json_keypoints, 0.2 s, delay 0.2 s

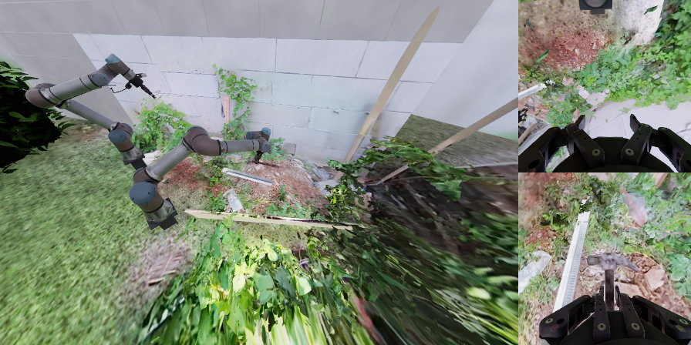R 802 -400 99, -24 10 -97, 90 40 -18, 24. L 379 428 540, 47 -2 -88, 2 100 -1, 88. Camera 137 -1172 998, 47 52 -71, 74 -67 0
{"right": {"points": [830.5, -412.4, 215.2, 782.6, -408.7, 103.1, 821.8, -391.3, 95.4]}, "left": {"points": [323.3, 430.8, 646.1, 380.7, 482.0, 539.4, 378.3, 374.4, 540.8]}}

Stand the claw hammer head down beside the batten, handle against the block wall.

{"right": {"points": [831.0, -413.2, 282.9, 794.4, -404.9, 168.5, 812.5, -396.9, 165.1]}}
